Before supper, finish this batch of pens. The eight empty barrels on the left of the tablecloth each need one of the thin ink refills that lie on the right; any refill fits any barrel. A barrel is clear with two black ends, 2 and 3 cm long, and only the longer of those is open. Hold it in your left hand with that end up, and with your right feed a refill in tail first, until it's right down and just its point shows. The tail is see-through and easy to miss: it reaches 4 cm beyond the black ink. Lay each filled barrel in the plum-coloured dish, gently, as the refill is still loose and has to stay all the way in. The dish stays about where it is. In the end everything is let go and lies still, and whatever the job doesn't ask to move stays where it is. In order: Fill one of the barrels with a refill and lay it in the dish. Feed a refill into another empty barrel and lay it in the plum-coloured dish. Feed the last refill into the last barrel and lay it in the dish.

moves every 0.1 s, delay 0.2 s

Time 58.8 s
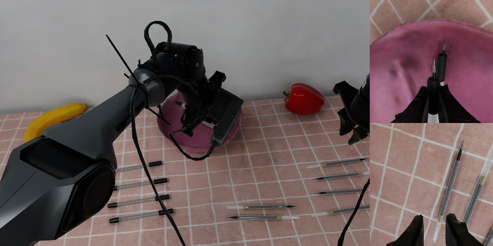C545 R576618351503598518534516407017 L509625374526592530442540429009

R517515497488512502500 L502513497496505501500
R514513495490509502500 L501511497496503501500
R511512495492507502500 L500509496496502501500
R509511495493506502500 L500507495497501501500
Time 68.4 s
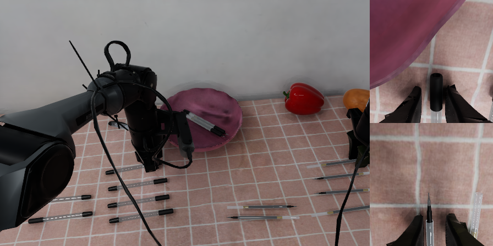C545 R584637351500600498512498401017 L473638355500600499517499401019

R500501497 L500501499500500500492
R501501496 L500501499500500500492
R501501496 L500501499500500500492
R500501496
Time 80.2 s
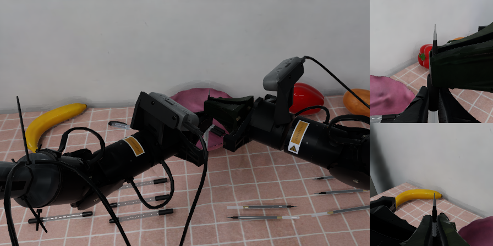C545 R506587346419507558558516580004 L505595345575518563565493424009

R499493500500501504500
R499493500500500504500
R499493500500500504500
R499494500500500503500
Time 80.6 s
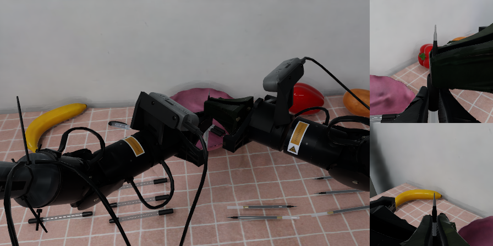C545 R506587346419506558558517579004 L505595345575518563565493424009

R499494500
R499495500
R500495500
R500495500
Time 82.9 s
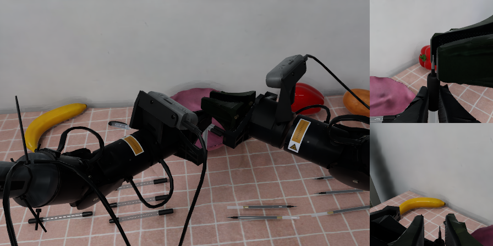C545 R506584346419502558557519580017 L505594346575517564565493425009

R501507501
R505507497
R510506494
R515505491501503494500
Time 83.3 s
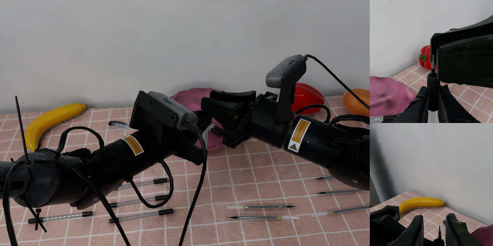C545 R506584346419503558558519580017 L505594346575517564565493425009

R518505490502505490500
R517507491505506484500 L500502501502499506500
R518510495505508480500 L499504502505498513500
R518512496505508478500 L499504503508498519500
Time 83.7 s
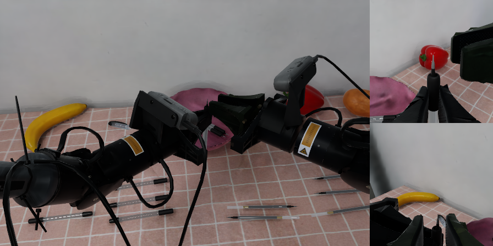C545 R510584343421508561562511578017 L504595346575518564566493425009

R518514497505508477500 L502501504511498522500
R517515496504506477500 L503500505511499523500
R518516496504506476500 L502501506510500524500
R520517496502505476500 L502502507509501524500
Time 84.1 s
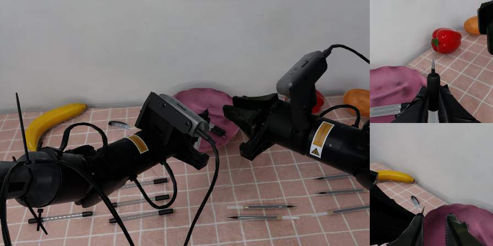C545 R516586343430521569568489572017 L503598347567530568567515427009

R521518495502505475500 L502503508508502524500
R522519496500504475500 L503504509507503524500
R522520496499503475500 L503505510506503524500
R523521496498502475500 L504508510504504525500
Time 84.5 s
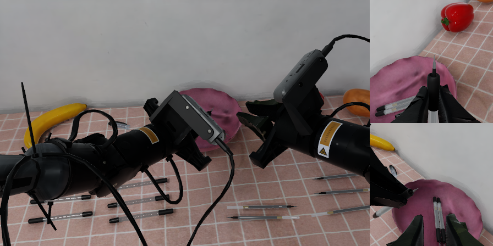C545 R522589342442535573566468568017 L503600350558542570559538428009

R523520497498502475500 L504513510503505526500
R523518498497501476500 L503517511501506526500
R523517499495500476500 L503518512500506525500
R524517499493499477500 L504519512499508525500
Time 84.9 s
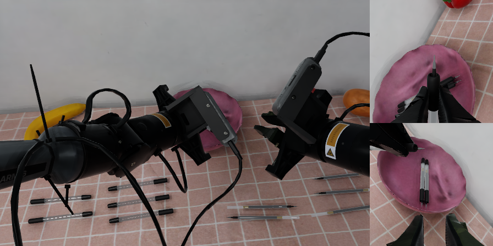C545 R530595341455552573555452568017 L503602354548554569543555428009

R525518499493498477500 L504519512498509525500
R525519499492497477500 L504519512497512525500
R525520499490496477500 L505519512495512524500
R526522500487496478500 L504520512494513522500
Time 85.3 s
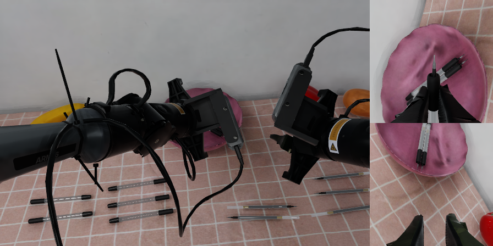C545 R536600340469566569540444572017 L504608359537567565520562424009

R527525499485496479500 L503521512494514522500
R527525498484495481500 L503522511493515520500
R527525498483495482500 L502522511492516519500
R526525498482494483500 L501521511492518518500
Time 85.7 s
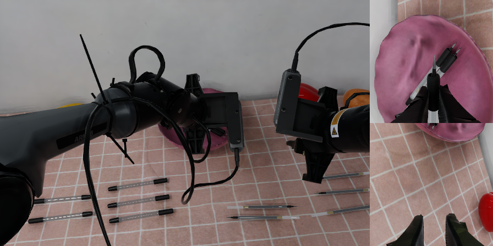C545 R544605341482580557523447581017 L506613364529578555494559419009

R525525498481493484500 L499521510491519517500
R524525497479492486500 L499521509491520515500
R524525497478492488500 L499521507491521513500
R525526496477492490500 L499520505492522511500
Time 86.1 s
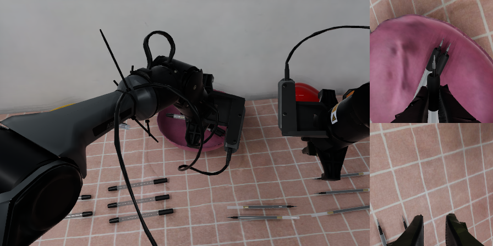C545 R551611342494591540508460592017 L506620368523588542468548418009

R524525495478492492500 L499518504492522509500
R518519495483494495500 L499513501494516506500
R515517495485496497500 L499512499495513504500
R513516496487496499500 L499511499497510503500
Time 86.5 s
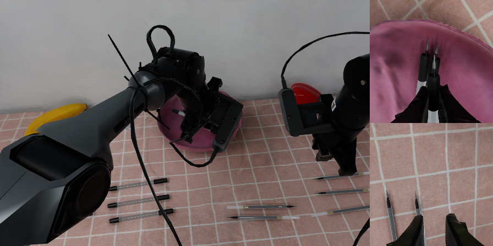C545 R558618342500598519496481598017 L507625370523593529446537424009

R513516496488497499500 L499510500497509502500
R512515495489497499500 L499510500497507502500
R510513495490498499500 L498508500498506502500
R507510495492499499500 L498506499498504501500
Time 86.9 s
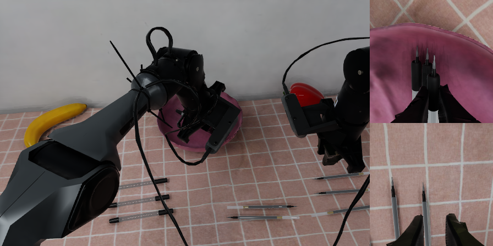C545 R561622342500600509492491599017 L507628371523594524439534429009

R506509495493499500500 L499505499499503501500
R506510496493499500500 L499505499
R507512496493499500500 L499505500
R506511495493500500500 L499505500
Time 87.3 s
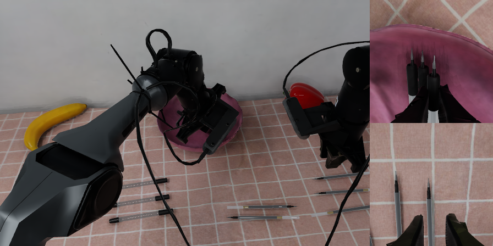C545 R563624343500600503490497599017 L507629371523594523436533430009

R505508495495500500500 L499505500
R504506495496500500500 L499503500
R503505496497500500500 L499502500
R503504496497500500500 L499502500
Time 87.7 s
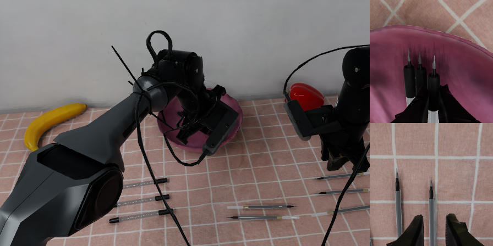C545 R563625342500600500489500599017 L507630371523595522436532430009

R503504496497501499500 L499502500
R502504496 L499502500
R501502498 L499502500
hold
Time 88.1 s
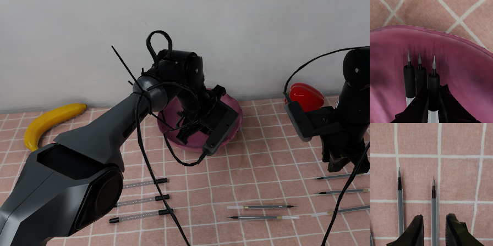C545 R564626342500600498489502599017 L507630371523595522436532430009

hold
hold
hold
L500501499500500500514
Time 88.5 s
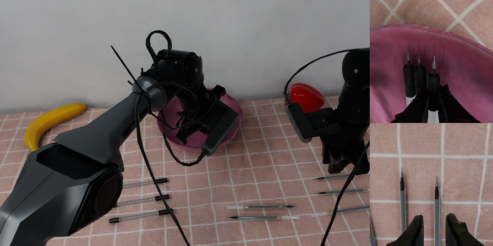C545 R564626341500600498490502599017 L507630371523595523435532431009

L500501500500500500511
L500500500500500500506
hold
hold
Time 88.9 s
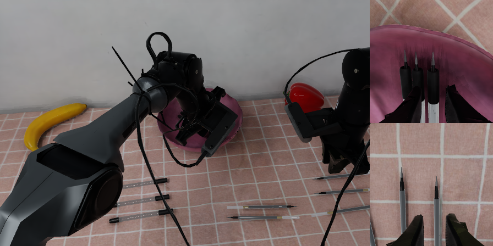C545 R564626341500600498490502599017 L506631370523595522435532431019

hold
L499491499
L498484498
L494475495499495499500
L491467492499491498500
L484468485496484498500
L478474480493479499500
L473483477491477501500
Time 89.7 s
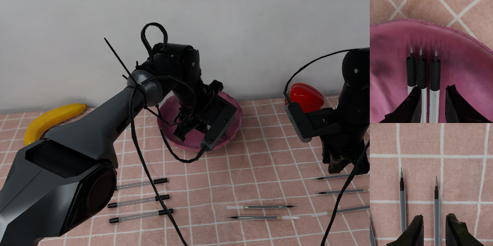C545 R564626341500600498490502599017 L504623368523595522441532426019

L470489475490476502500
L467494473490477503500
L466497472490477504500
L466501472490477504500
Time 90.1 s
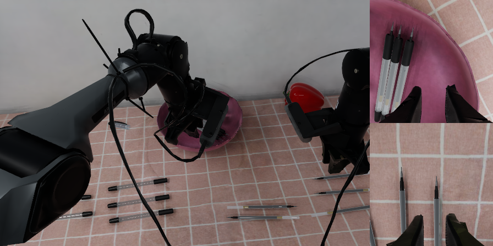C545 R564626341500600498490502599017 L496620360517597517462523410019

L467503472490477505500
L470506474490478505500
L473506478492480505500
L479504482494484504500
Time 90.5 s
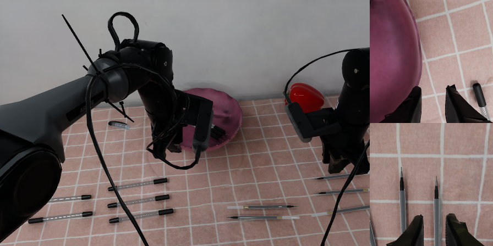C545 R564626341500600498490502599017 L486621351510599509485511402019

L483504486495486504500
L486504489496487504500
L487505490496488504500
L488504491497490504500
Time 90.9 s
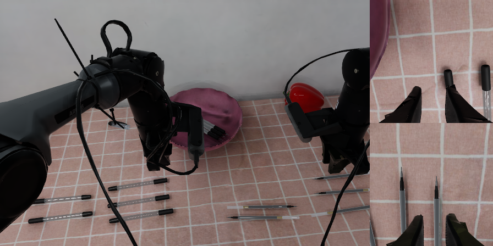C545 R564626341500600498490502599017 L481624346505600504501504400019

L490502493497492503500
L492502494497493503500
L493503495498494503500
L493506495497495503500
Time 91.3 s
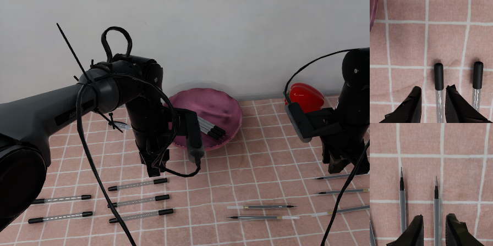C545 R564626341500600498490502599017 L479626344503600501510501401019

L493506495498496503500
L494505496498498503500
L495504496498498502500
L496503497
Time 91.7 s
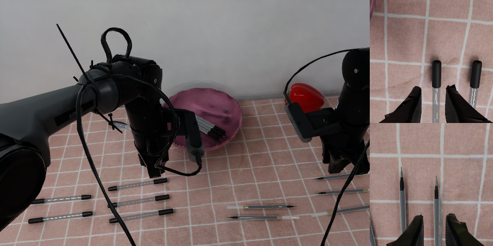C545 R564626341500600498490502599017 L478626343502600500514500401019

L496503497
L496503497
L496503498
L497502498
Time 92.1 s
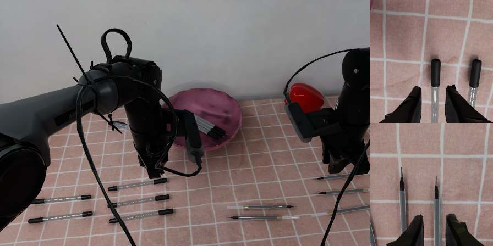C545 R564626341500600498490502599017 L478627343501600500515500401019

L498501499
hold
hold
hold
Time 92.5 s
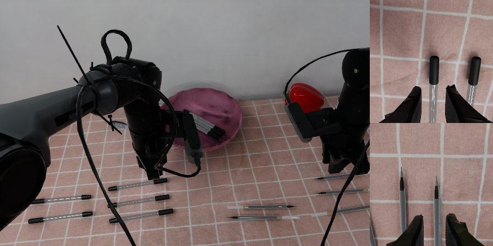C545 R564626341500600498490502599017 L477627343500600499516499401019

hold
R501509501500499501500 L500509499500501500500
R503516502500498501500 L500516499499502501500
R503520502 L501520499
R504518502 L502516501
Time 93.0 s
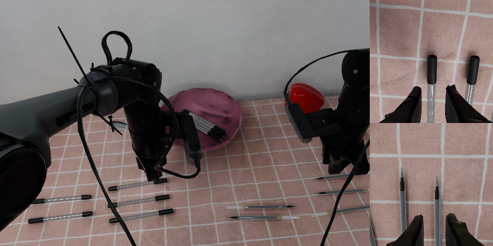C545 R564628341501600497489503599017 L476629342499600497516497401019

R503515501 L503513502502503499500
R502513501 L503510502502502499500
R501512501 L503510503
R501512500 L503510502
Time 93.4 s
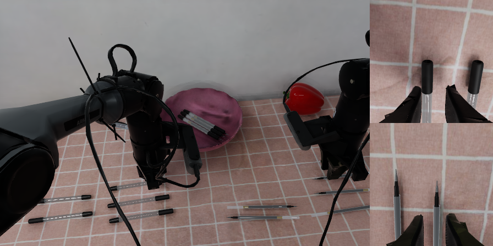C545 R565633342501600497488503599017 L476634341499600496516497401019

R501511500 L503508502
R501510500 L503507502
R501510500 L503507502
R501508499 L503505502
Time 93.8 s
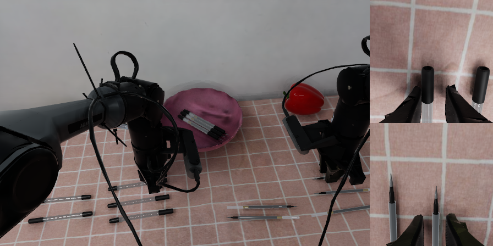C545 R565636342501600497488503599017 L476637341498600496516497401019

R501506499 L503503502
R501504500 L503503502
R501503500 L503503502
R501503500 L502503502
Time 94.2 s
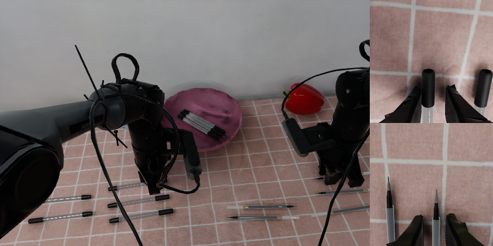C545 R565637342501600497488503599017 L476638341499600497516497401019

R501502499 L503503501
R501502499 L502502501
L502502500
L501502500
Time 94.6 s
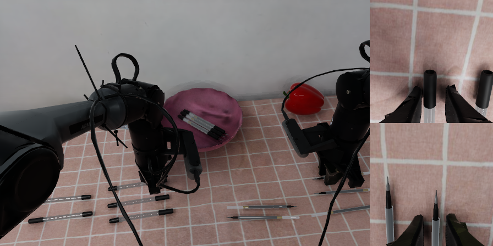C545 R565637342500600497488503599017 L476638342499600497515497401019

L501502500
L501502500
R501501499499500499483 L501502500500501500480
R501501500499499499483 L502502500500501500480
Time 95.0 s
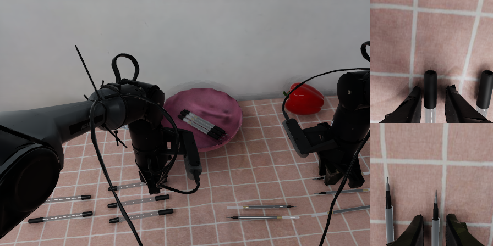C545 R565637342500600498488502599017 L476638342499600497515498401019

L501502498499501500492
L500502497499500500492
L500502498499500500492
L500502498
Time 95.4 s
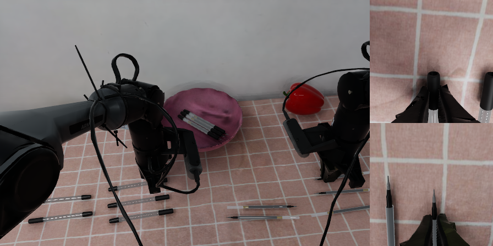C545 R565637342500600497488503599004 L476638343499600499514499401008

R499494501504503499497 L500495498
R497487502508507499497 L500487498
R496481503513512499497 L501483499503499499492
R494476505517515499497 L502478499506497499492
R491471508520516501497 L504475501511495497492
R489470510521516503497 L505472506516493496492
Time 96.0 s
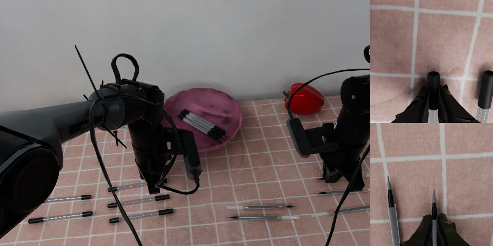C545 R565635341502600506500494600004 L476637341499600497514498401008

R489469510521516505497 L506471509519492495492
R488468511521516507497 L506471510520491494492
R487467511521515509497 L507471509520491493492
R486465511521514511497 L508471510519492491492
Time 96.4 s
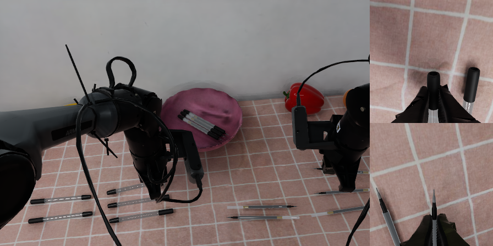C545 R563628343502597526519474595004 L477633340501599512521511403008

R485464511520514512497 L509470510519492490492
R484464511520513514497 L509470509518493489492
R483463511519512516497 L510469509518493489492
R483462511519511517497 L511468509518493488492
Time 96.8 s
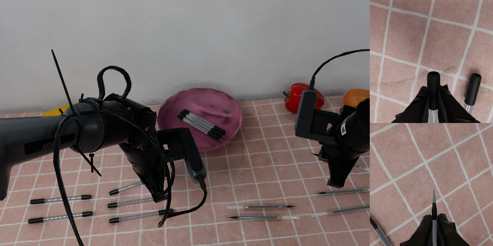C545 R560621345498590544538460583004 L479629340507596528530525408008

R482461511518510518497 L512468509517493487492
R481461511518510519497 L512467509517494485492
R480461510517509520497 L512467508516495485492
R480460510516508522497 L512467508515495484492
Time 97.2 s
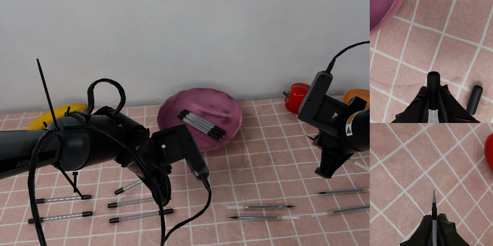C545 R556612347490579560557455569004 L481625341515589543539534414008

R480459510515506523497 L513467508515495483492
R480459509514505523497 L513466508514495483492
R479459509513505524497 L514466507513496482492
R480459508511505526497 L514465507513497481492
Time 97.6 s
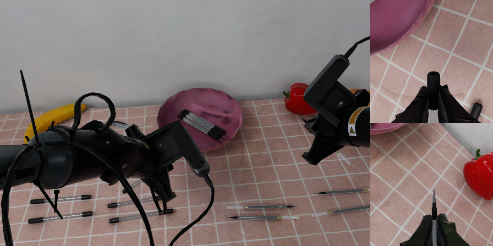C545 R551604350480567572571460557004 L484620341525581554548538421008

R480458508510504527497 L514466506512497481492
R480458507509503527497 L514465506511497480492
R481458507509501526497 L514465506510497479492
R481458507508500526497 L514466506509498479492
